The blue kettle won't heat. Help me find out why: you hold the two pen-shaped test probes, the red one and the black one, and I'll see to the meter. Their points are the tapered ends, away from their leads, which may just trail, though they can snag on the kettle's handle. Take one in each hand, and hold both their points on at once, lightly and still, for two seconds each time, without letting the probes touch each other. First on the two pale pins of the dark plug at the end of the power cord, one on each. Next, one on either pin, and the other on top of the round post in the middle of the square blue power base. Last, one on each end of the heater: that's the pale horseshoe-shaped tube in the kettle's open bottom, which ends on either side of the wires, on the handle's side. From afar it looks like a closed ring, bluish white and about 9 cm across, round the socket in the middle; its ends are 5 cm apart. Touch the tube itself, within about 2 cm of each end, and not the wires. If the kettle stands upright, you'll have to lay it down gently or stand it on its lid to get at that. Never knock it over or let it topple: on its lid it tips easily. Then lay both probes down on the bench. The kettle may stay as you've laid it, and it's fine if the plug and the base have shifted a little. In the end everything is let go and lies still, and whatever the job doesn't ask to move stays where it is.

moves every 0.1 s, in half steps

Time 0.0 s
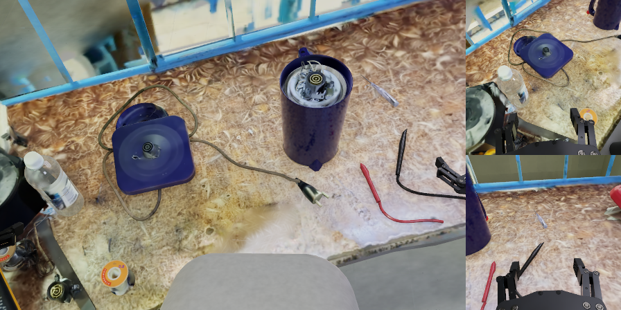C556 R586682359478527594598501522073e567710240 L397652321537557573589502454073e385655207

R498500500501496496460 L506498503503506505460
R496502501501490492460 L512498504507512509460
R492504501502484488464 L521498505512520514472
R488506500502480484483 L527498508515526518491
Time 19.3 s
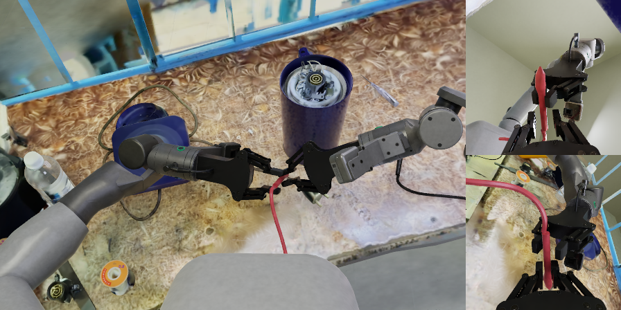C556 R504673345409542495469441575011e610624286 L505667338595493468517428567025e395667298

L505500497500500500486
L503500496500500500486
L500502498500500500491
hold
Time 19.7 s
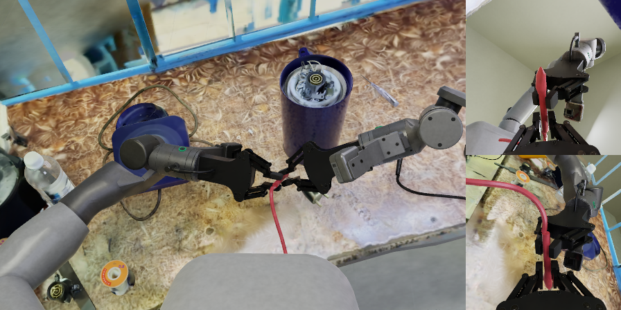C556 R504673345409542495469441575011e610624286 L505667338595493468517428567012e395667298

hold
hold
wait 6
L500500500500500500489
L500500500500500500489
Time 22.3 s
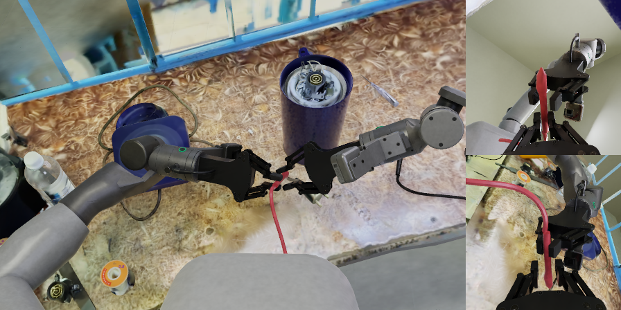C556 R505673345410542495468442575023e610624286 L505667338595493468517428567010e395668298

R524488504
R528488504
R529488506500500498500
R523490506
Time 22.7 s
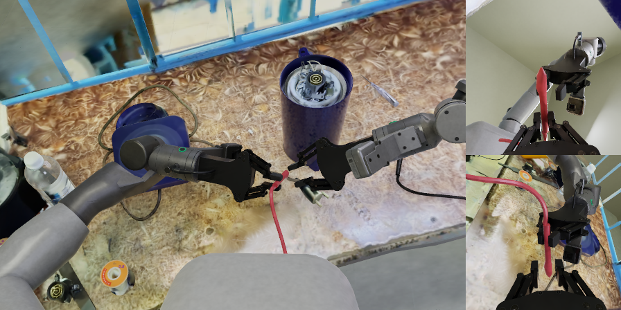C556 R510671345410543494467442575023e611624284 L505667338595493468517428567010e395667298

R523498509505500495500 L502502502499498504491
R527504510505498491500 L503502505497498506491
R528508512506498489500 L503500505495498505491
R526508514508498489500 L504502503495496507491
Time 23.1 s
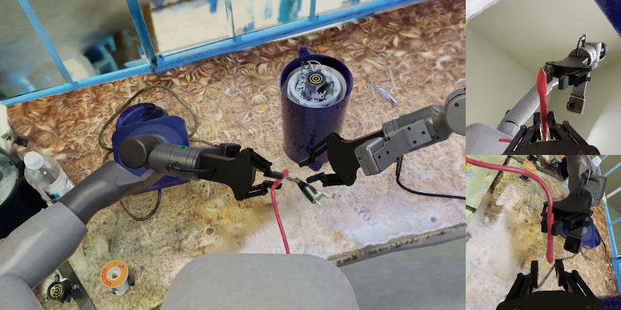C556 R515672347413549495463441572023e612623283 L506667339595496470518430569010e394667297

R519506509505498493500 L502504502497498506491e492484501
R519506511503496490500 L502506502495496507491e492480501
R523512511506496487500 L505508507492494513491
R524512516508496487500e497504504 L505508507492494515491
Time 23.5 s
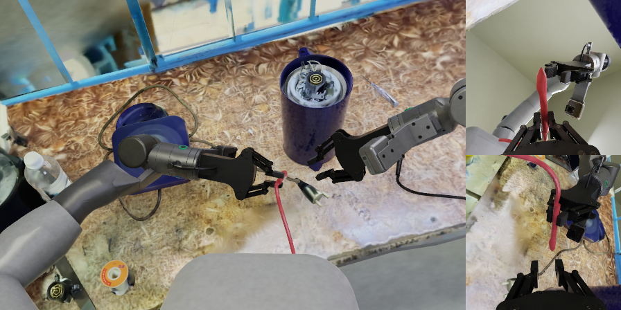C556 R520674349417556495456442568023e611622284 L506669340597501474521435573010e392664297

R524512514506496487500e497506506 L507506507492494515491
R515508510505498493500 L504506503494496511491
R515508510505498491500 L504504503495496509491
R521510511506496489500 L505506505492492513491
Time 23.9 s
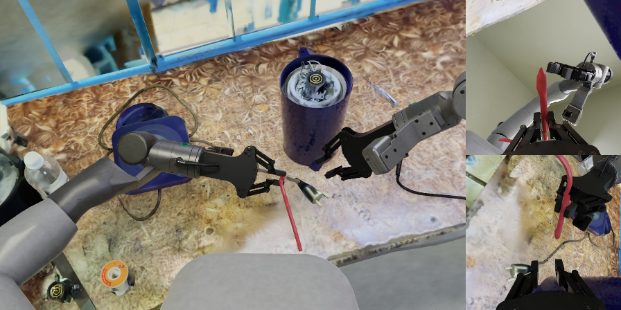C556 R524676351422562495451442565023e610622284 L507670341597508478523441577010e391661297

R522510513506496487500 L507508505492492515491
R524512516506496487500 L506506503494494513491
R517508511503496490500 L504504503495496509491
R517508511503498490500 L504506503495494509491
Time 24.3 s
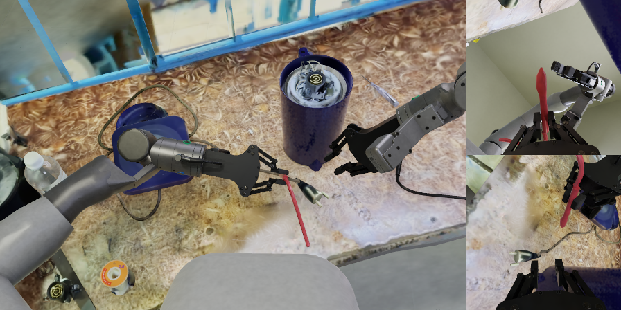C556 R528678353427568495444445562023e609621286 L508671343597515482524446581010e390659297

R521510511506496489500 L505508505492492513491
R524512514506496487500 L505508505492492515491
R524512516506496485500 L505506505492492513491
R517508511503496490500 L504504503495496509491e497478504
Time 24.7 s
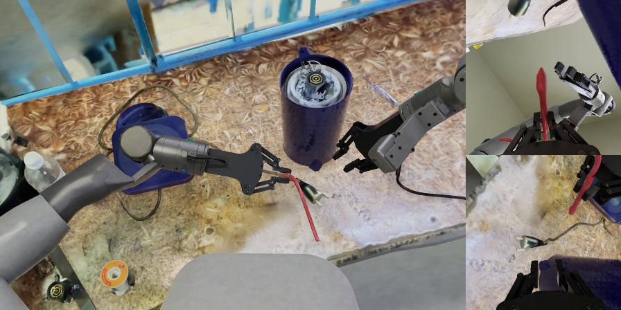C556 R532680356434575496438448558023e608620287 L509672344596523486524453585010e389657297

R517506511503496490500 L504506503495496509491e497478504
R523510511504496488500e487480506 L505508505494492513491
R524512514506496487500e485478508 L505508505492490513491
R526510516506496485500 L506508503492492513491
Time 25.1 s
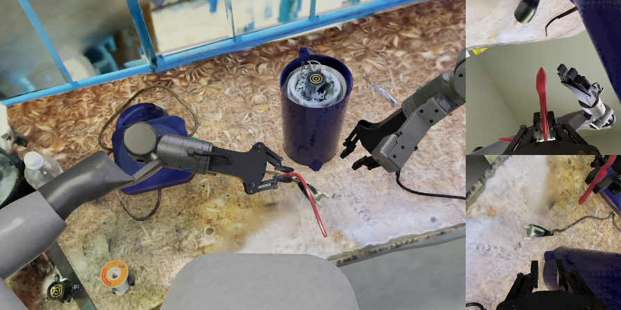C556 R537682358440580496432451554023e606617288 L510674345595531490522460589010e389654297

R517506511503498490500 L504506503495494509491
R517506511503496490500 L504504503495494509491
R522510513504496486500 L504508503494492511491
R524512516504496486500 L505508505494490513491
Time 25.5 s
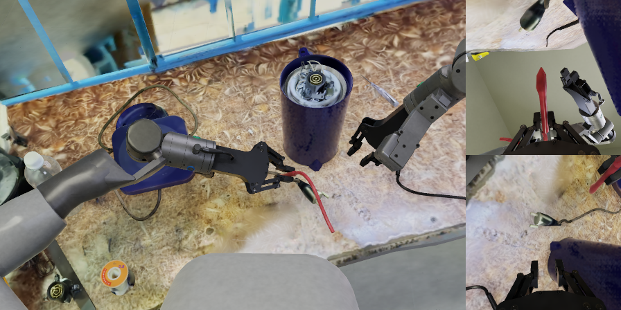C556 R541684361447585497426456551023e604616290 L511675346592538494520465592010e389652298

R524512514504496486500 L505510505492490513491
R517508511503496490500e485480506 L504506503495494509491
R517508511503496490500e483478506 L504506501495496509491
R524508514504496486500 L506508501492492511491
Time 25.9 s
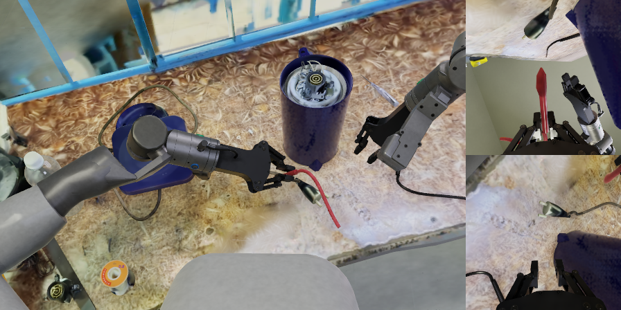C556 R545686363454589498422460548023e601613291 L511676347589545498517471594010e389650299

R526510516504496484500 L508508501492490513491
R524510514504496484500 L508508501494492513491
R517506511503496490500 L506504501497496508491
R517506511503496490500 L504504501495494507491
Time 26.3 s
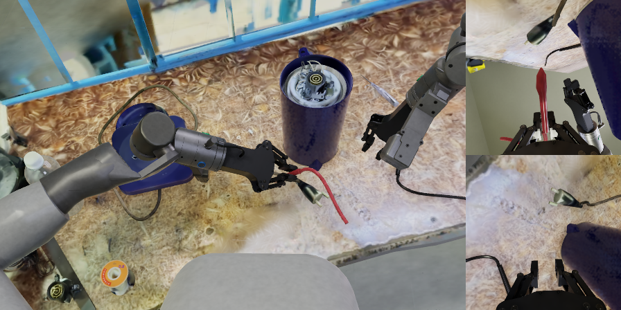C556 R549688365462592499417466544023e599612293 L512678348586551501513476596010e390648300

R522510513504496488500 L504510503492490513491e507482509
R524512514502496486500 L508508503494490513491e510480512
R526512514502496484500 L506508503494492513491
R517508509501496490500 L504506501495494509491
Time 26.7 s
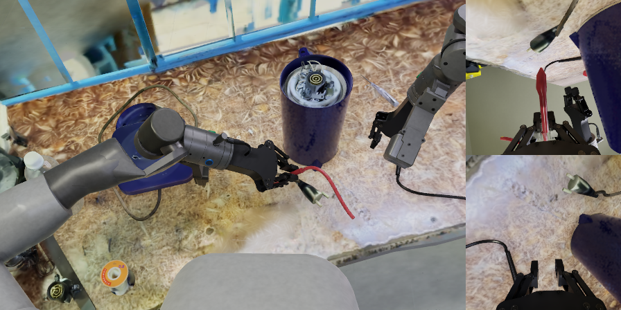C556 R554689368471596500413473541023e597612294 L512679349581558504508482598010e392646302

R517508509501496490500 L506506501497494510491
R523512511502496486500 L506508503494492511491
R524512514502494486500 L506508501494492513491
R526512514502494486500 L504510503494490513491
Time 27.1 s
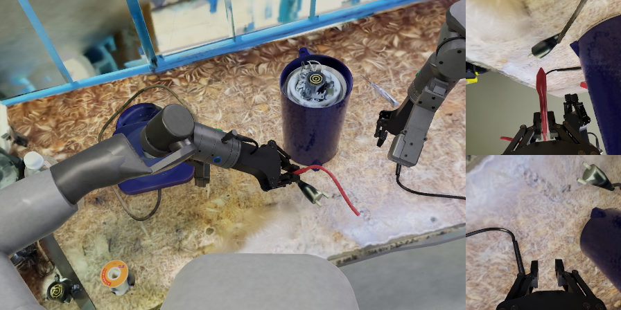C556 R558691371479598501409480537023e595612296 L513681350576565506503487599010e394644304

R519510509501498490500 L504506503497494510491
R517510509501498490500 L504506501497494510491
R523510511502496486500 L504508503494490513491
R522510513502494486500 L505508505494490513491
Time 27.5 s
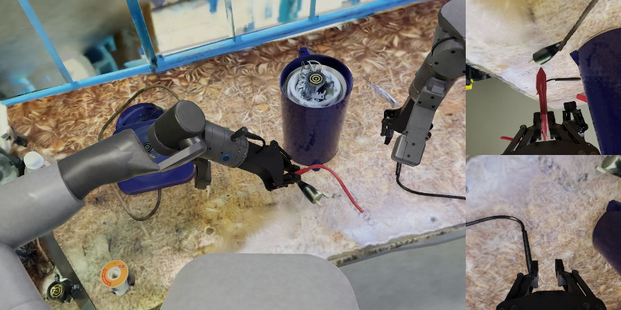C556 R563693373487599503407487534023e593612297 L513682350570571508497491600010e397643306

R521510511500496486500 L505506505496492512491
R517510509499498490500 L503506505497494510491
R513512508501498492500 L504504503497494510491
R513516506501498492500 L502506502497494510491
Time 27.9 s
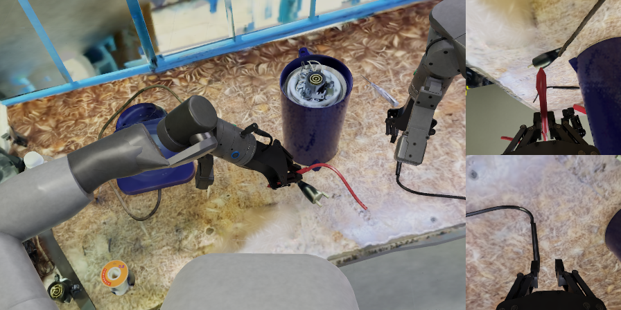C556 R566694375495600503406494532023e591613299 L514683351564576510493493600010e400641309

R509516505501498494500 L504506503497494508491
R509514505501498494500 L502504502497494508491
R509514505 L502502502497496508491e511478508
R508512503499498496500 L504500503499496506491e511472506
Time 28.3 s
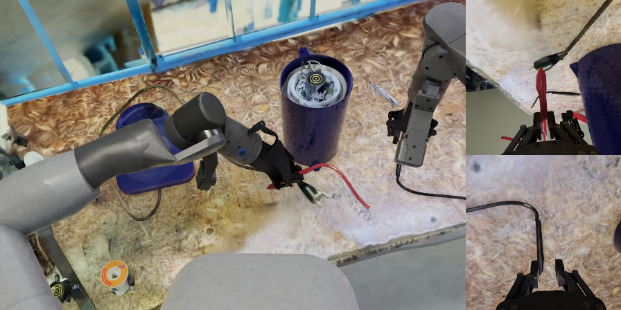C556 R568697376498600504405497531023e590614300 L514684351560580510489495599010e403639310

R508512503 L501504504501496506491
R506510503501498496500 L500506502499498506491
R506510503501498496500 L500506500497498506491
R502506500
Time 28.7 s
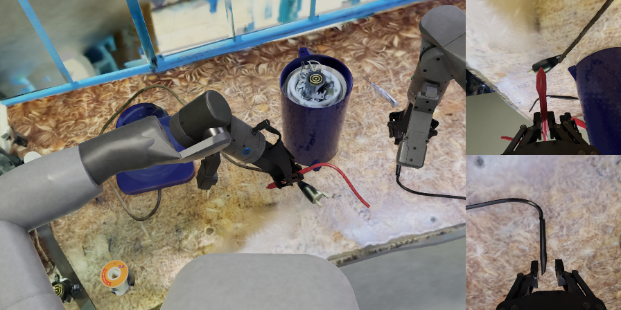C556 R569698377501600504405499530023e589615301 L514685352557582511488496599010e404637311

R502508500 L502502500499498504491e506472501
R500508500 Le506466501
R500510500 L499502506501498504491
R500510500 L500504502
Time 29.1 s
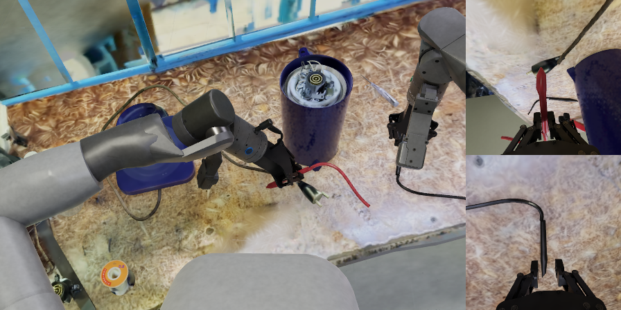C556 R569700377501600504404500530023e589615301 L514685352555583511487495599010e405633311

R500510500 L502502500498498502491
R500508500 L502502498497498504491e508468499
R500508500 Le508462499
R500510500 L499502504499496504491
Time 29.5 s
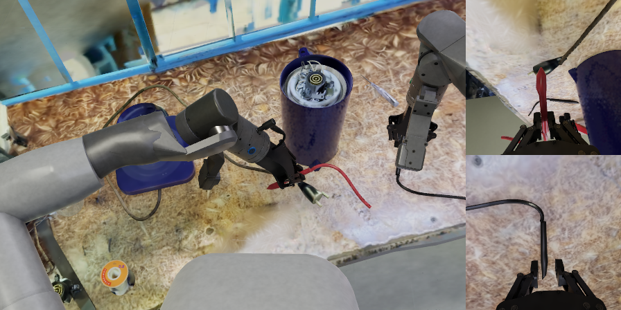C556 R569701377501600504404500530023e589616301 L514685352554584511486496599010e406630312

R500510500 L497502504499496504491
R498510500 L500502500497498504491
R498508500 L500502500497496504491e510466498
R500508500 Le509464497
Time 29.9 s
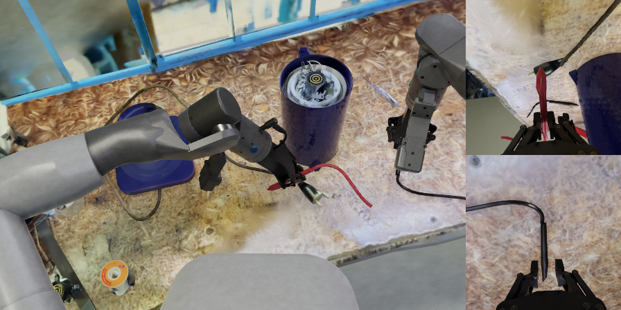C556 R569702377501600504404500530023e589616301 L515686352552585511484497599010e407627312

R500504500 L497500506
hold
hold
hold
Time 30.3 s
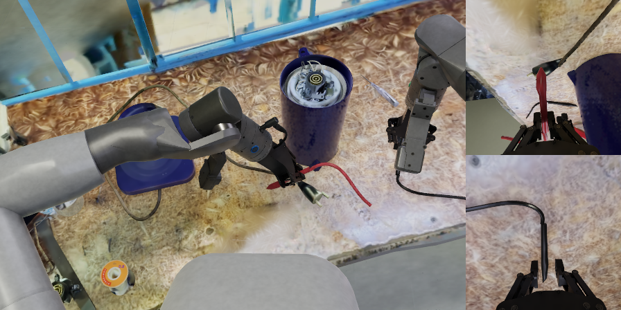C556 R569703377501600503404500530023e589617301 L514686352551585511484497599010e407626311

hold
hold
hold
hold
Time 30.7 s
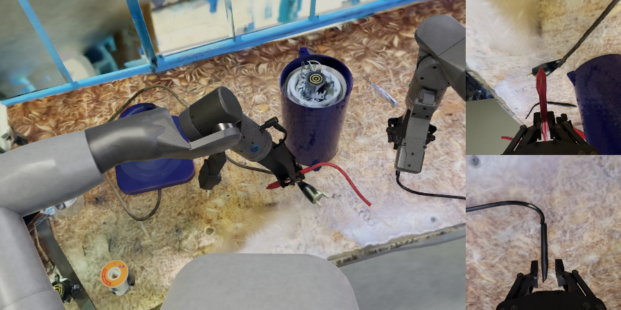C556 R569703377501600503404500530023e589617301 L514686352551585511483497599010e408625311

hold
R500510500
R502520500500502500500
R504530501
R504532503
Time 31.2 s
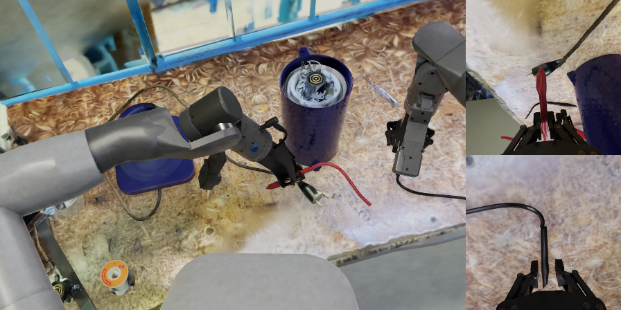C556 R570707377501600504405500530023e589619302 L514686352551585511483497599010e408625311

R504528503498502500500
R502516500
R500512500e504518503
R500514500e506518503
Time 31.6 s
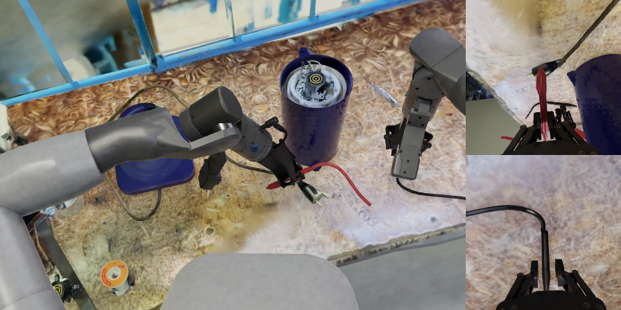C556 R570710377501600503405500531023e589621303 L514686352551585511483497599010e408625311

R500516500
R502512500
R502510500
R502510500
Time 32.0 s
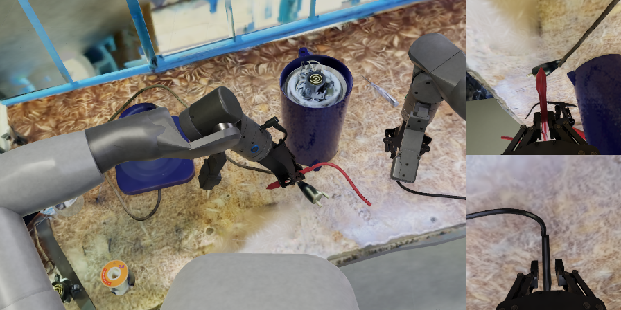C556 R570713377501600503405500531023e589623303 L514686352551585511483497599010e408625311

R502508500500500500487
R500504500500500500487
R500504500500500500489
hold
